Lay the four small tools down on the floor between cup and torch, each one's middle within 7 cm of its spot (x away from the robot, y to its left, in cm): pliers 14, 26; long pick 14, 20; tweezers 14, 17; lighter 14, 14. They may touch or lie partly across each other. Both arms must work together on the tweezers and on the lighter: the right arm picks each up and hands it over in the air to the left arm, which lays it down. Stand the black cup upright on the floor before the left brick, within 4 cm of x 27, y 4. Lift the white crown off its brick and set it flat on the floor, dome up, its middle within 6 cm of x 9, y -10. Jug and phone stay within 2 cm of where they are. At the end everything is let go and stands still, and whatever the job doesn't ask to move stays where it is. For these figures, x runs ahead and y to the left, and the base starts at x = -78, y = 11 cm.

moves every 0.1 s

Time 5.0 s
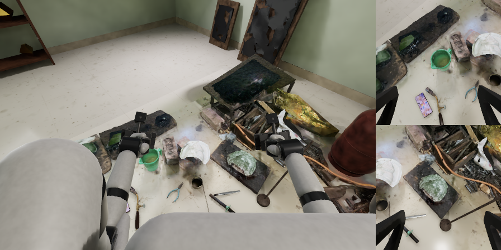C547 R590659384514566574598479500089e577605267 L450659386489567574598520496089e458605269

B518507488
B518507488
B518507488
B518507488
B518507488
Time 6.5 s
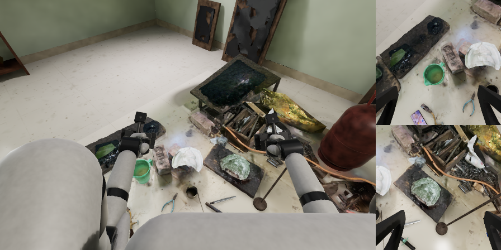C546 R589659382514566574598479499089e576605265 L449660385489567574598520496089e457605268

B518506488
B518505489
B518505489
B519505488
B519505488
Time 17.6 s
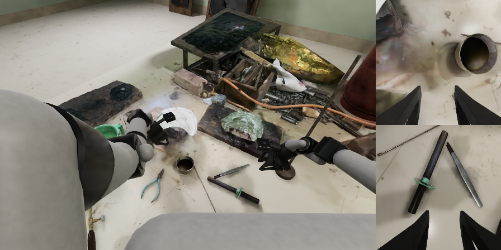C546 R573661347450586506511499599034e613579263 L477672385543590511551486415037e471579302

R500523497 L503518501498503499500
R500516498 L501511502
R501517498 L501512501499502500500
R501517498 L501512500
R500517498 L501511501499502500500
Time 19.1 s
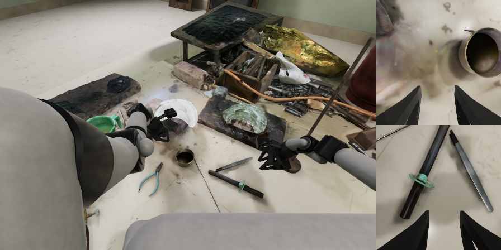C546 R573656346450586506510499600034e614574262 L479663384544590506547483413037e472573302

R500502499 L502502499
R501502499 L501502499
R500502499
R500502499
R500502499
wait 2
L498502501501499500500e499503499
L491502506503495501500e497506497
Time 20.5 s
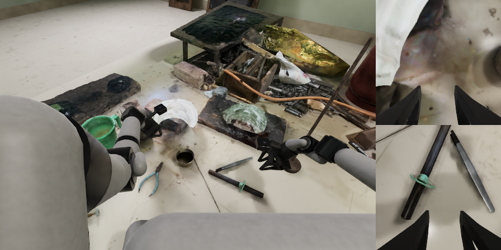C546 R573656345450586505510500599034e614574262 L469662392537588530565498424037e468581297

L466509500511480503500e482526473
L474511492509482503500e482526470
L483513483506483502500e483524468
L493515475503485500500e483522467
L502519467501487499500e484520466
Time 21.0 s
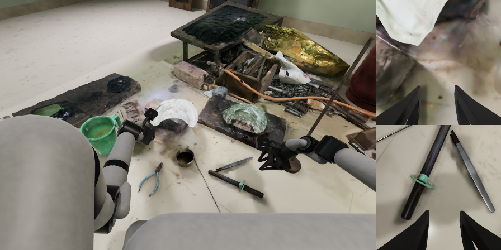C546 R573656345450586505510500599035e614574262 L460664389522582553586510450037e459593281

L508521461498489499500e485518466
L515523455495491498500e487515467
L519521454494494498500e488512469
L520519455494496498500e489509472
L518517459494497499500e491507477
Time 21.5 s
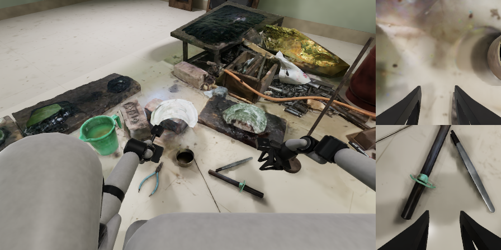C546 R573656345450586505510500599035e614574262 L469671371520584551591504459037e453599268

L513513466494497499500e493505483
L507509479496498500500e496503489
L500505491e498502495
L499503496
L498503497
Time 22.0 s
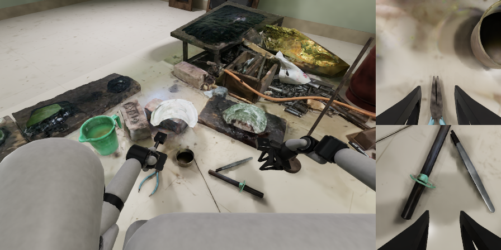C546 R573656345450586505510500599035e614574262 L473674363520586547592501461037e452600263

L498503496
L498503497
L498504497
L499503497
L500502498
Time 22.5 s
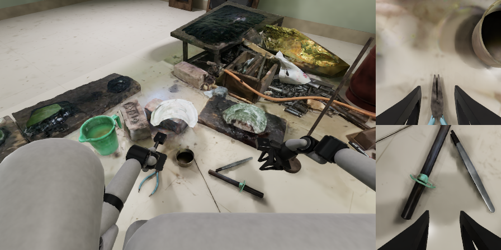C546 R573656345450586505510500599035e614574262 L473675362519586547592501461037e452600263

L499503498
hold
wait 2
L497501494
L494501489
L494502490
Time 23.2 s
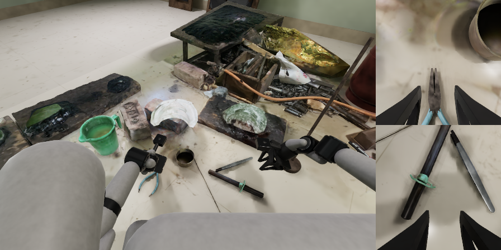C546 R573656345450586505510500599035e614574262 L473675359519586546592501460037e450600261

L493505491
L493504494
L493504494501498500500
L494504495
L496502497
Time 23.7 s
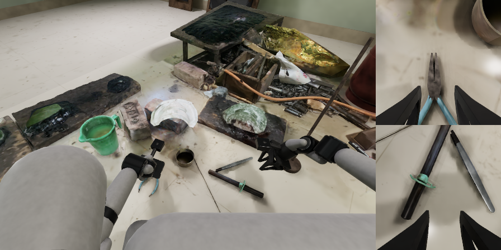C546 R573656345450586505510500599035e614574262 L471677355519587546592501462037e449601257

L496503500
L497505502
L498507503
L498506502
L499501503
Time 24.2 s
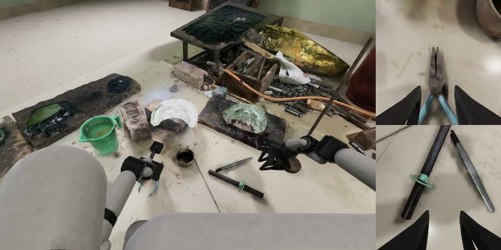C546 R573656345450586505510500599035e614574262 L470679354519587546593500462037e449601257

L500499504
L499499504
L499499504
L499499503
L499500502
L499500502
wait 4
L499504501
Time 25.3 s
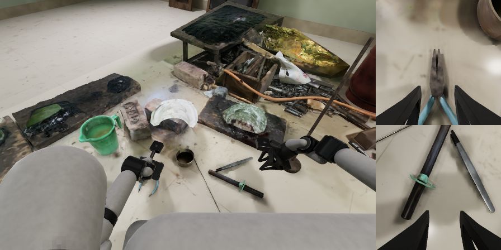C546 R573656345450586505510500599035e614574262 L470679355518586547593501462037e450601257

L499507501
L500508499499501499500
L502506499
L502504500
L503504500
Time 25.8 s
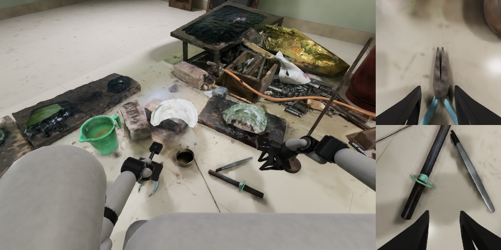C546 R573656345450586505510500599035e614574262 L469681355518587547592501462037e450601258

L503504499
L503504500
L503504499
L503504499
L503505499
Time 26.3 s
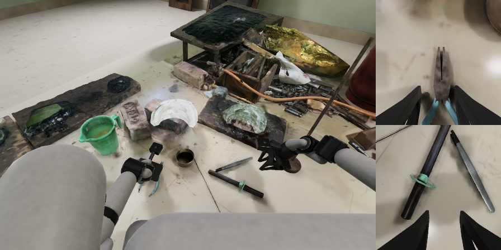C546 R573656345450586505510500599035e614574262 L469683356518586547593501462037e450601258

L503505499
L500500500
hold
hold
L502502499
L502501499500500500463
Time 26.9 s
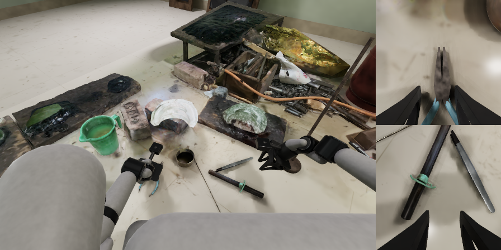C546 R573656345450586505510500599035e614574262 L469683356519586547592501462037e450601259

L502501499500500500463
L501502499500500500477
L500503499500500500483
L500502499500500500483
L501501499500500500483
L501492499
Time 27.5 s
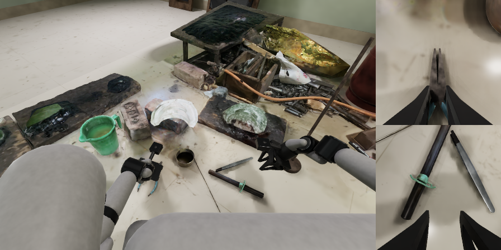C546 R573656345450586505510500599035e614574262 L469682356519586547592501462018e450601258

L500483500
L500475501
L497473500
L496484500
L497496500
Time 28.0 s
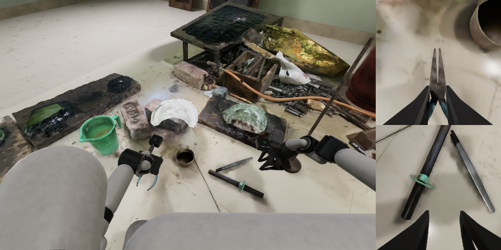C546 R573656345450586505510500599035e614574262 L470671357520586547592500461018e447600257

L498502499
L498502499
L498502499
L498502499
L498502499
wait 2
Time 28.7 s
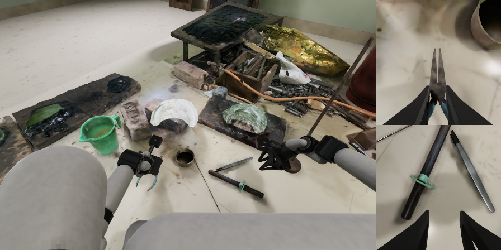C546 R573656345450586505510500599035e614574262 L470672356519586547592500461018e447600256

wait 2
L489501499500499500490
L478501499500497500490
L468502497499497500490
L468501497500497499490
L466501497500497499490
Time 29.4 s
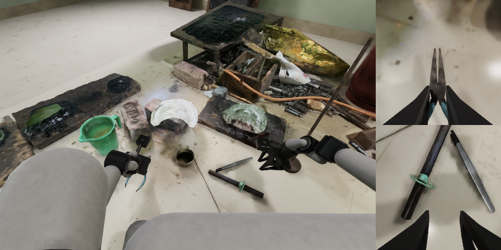C546 R573656345450586505510500599035e614574262 L456671356515586549595501467018e443598254

L480503497
L482503497499499499490
L475502497500498499490
L466500498500497499490
L475501498
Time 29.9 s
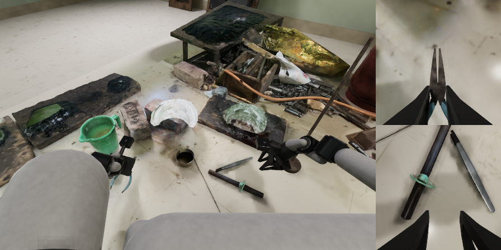C546 R573656345450586505510500599035e614574262 L441672354512587549596502472018e440596253

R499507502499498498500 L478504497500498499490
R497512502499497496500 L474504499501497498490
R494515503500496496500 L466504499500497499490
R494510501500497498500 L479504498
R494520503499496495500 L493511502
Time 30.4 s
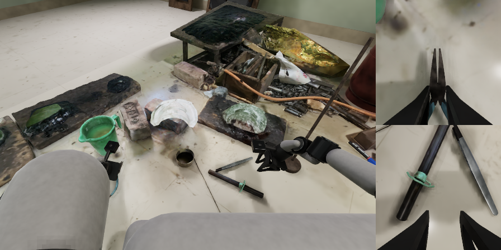C546 R572661346455589503507500600035e611577264 L428675352510587548597501477018e437595253

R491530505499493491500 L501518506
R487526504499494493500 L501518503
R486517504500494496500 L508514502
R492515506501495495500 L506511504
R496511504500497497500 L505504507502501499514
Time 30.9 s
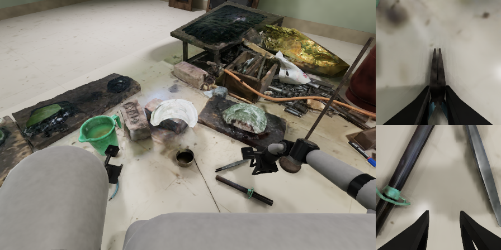C546 R569671348466594499499501600035e604581270 L426682352510587549598501478018e439595256

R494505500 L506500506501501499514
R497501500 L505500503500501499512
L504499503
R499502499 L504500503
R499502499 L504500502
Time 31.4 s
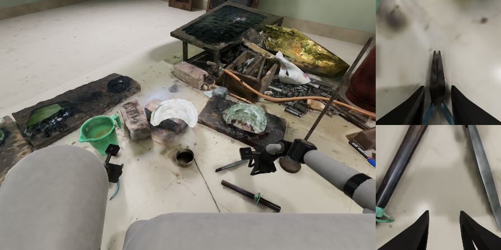C546 R569672348466594498499501600035e603582270 L427682353510586549597501478029e440595256

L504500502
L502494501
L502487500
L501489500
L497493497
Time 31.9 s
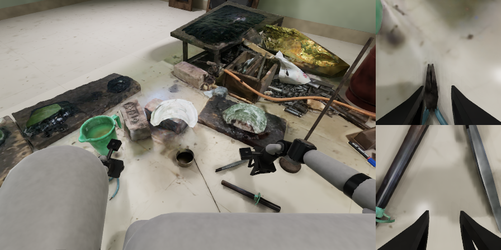C546 R568672348466594498498501600035e603582271 L429677355512586550597501476029e439595256

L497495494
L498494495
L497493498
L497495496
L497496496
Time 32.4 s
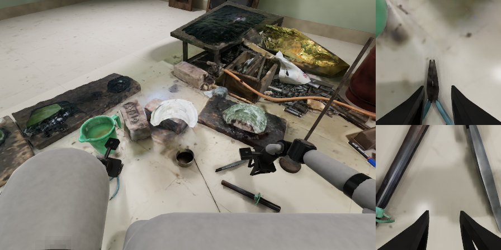C546 R568672348466594498498501600035e603582271 L429673354512586549597500476029e437595254

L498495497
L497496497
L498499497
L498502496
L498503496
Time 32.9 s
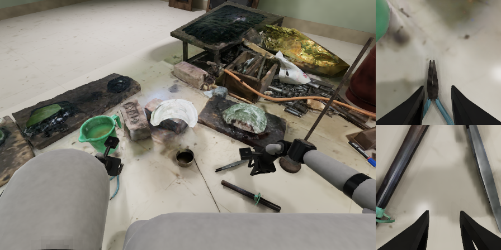C546 R568672348466594498498501600035e603582271 L429671354512586549597500476029e437594253

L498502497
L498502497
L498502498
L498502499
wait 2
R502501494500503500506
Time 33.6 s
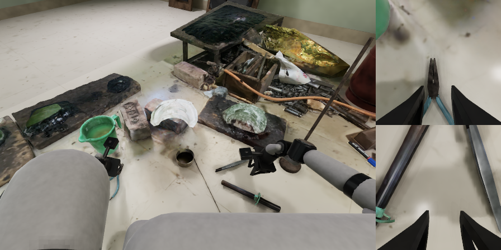C546 R568672348466594498498501600036e604582270 L428671354512586549597500477029e437594253

R504501489500505500506
R506501479500511500500
R509503471500515500500
R510503465500516500500
R513503463499518499500
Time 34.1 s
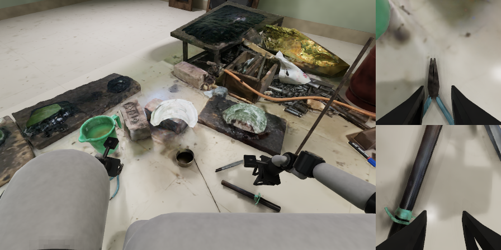C546 R570672336466594505518501598040e611580260 L428671354512586549597500477029e437594253

R513502466499518499500
R513501473500515499500
R510501479500511500500
R507501482500509500500
R507500486501508499500
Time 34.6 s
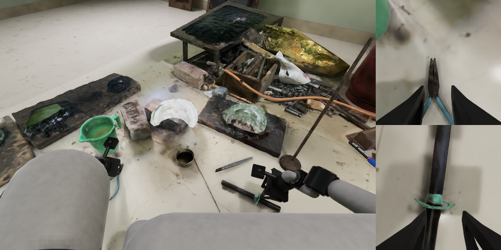C546 R574672325468594513538501592040e616576250 L428671354512586549597500477029e437594253

R505500488500507499500
R505500490500506499500
R504499493500506500500
R503499496500504500500
R503500495500503499500
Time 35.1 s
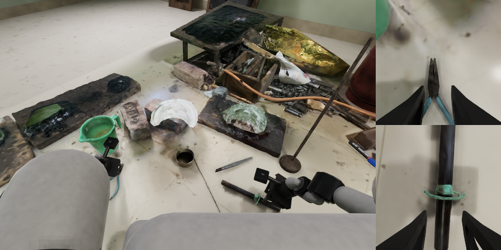C546 R576672320469594514545501589040e618575247 L428671354512586549597500477029e437594253

R503499495501504499500
R504499494501505500500
R504500495500504500500
R502501497
hold
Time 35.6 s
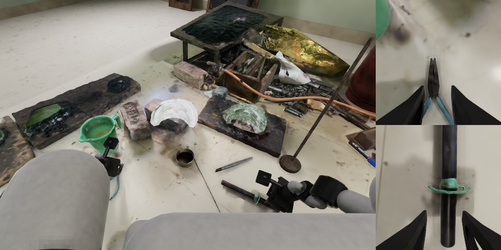C546 R577672318470594516549501587040e618574245 L428671354512586549597500477029e437594253

R501499502
R501499502
R501499502
hold
hold
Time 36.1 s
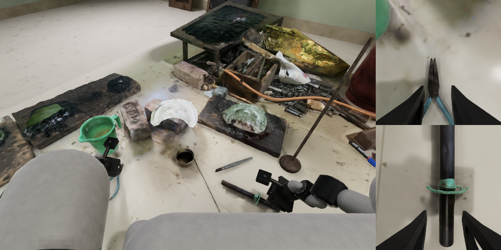C546 R577672318470594517550500587040e618574245 L428671354512586549597500477029e437594253

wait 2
R501503500
R502506500
R502507499500499500500
R503509499
R502510499
R501509499
R501508498500498500500
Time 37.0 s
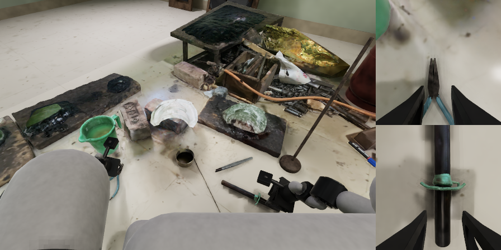C546 R579674319472594518550499587040e618576245 L428671354512586549597500477029e437594253

R500510498
R500510497
R499509496499498501500
R500509498
R501510497
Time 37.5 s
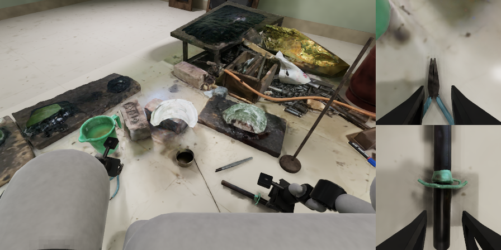C546 R580677319471594517549499587040e617577245 L428671354512586549597500477029e437594253

R500510497499498501500
R499509498499497501500
R500508498
R499508498
R500509498
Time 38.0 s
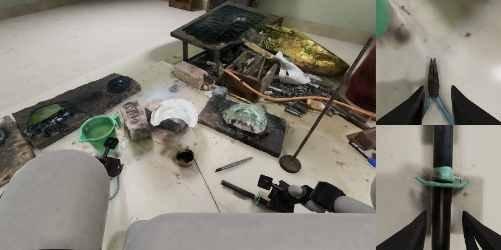C546 R581680318471594516548500588040e616578245 L428671354512586549597500477029e437594253

R500509497
R498507497
R498506498
R498506498
R498506498
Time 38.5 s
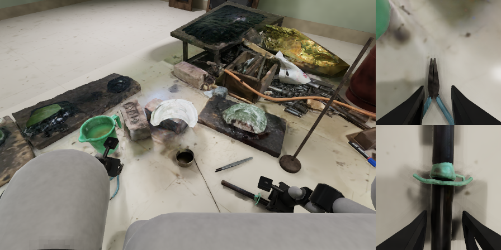C546 R581682318471594516548500588040e615580245 L428671354512586549597500477029e437594253

R497505498
R498505498
R498505499
R498506498
R498505498
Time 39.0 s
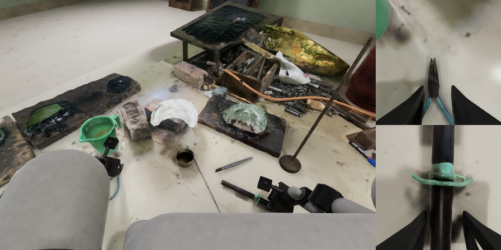C546 R581683318471594516548500588040e614580245 L428671354512586549597500477029e437594253

R500500500500500500500
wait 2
R498501500
R498499500
R499498500
R500499500500500500460
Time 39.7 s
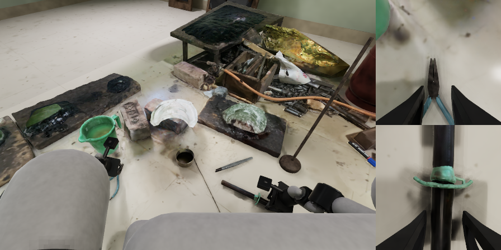C546 R580682319470594516547500588033e615580245 L428671354512586549597500477029e437594253

R501501499500500500460
R500501499500500500474
R499501499500500500479
R499501499500500500479
R500501500500500500479
R500492500
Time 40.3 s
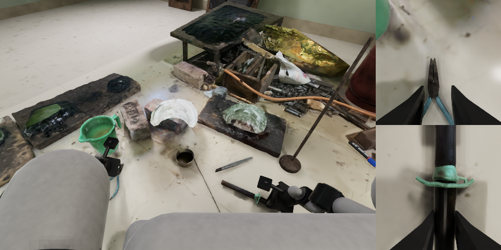C546 R580681318470594516547500588022e615579245 L428671354512586549597500477029e437594253

R500483500
R501475501
R504472502
R504483502
R504496500
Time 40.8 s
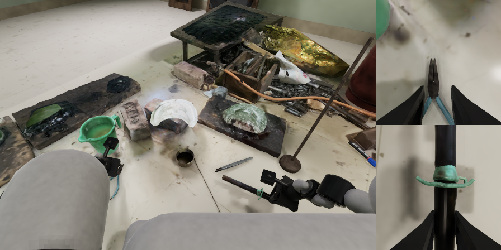C546 R580671318470594516547500588022e620571245 L428671354512586549597500477029e436594253

R502502499
R502502500
R502502501
R502502501
R501502500
R502502500
R502501501
R501501501
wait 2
R492500503500496500490 L506498497501503500512
R483499506500493500490 L511497495502505499512
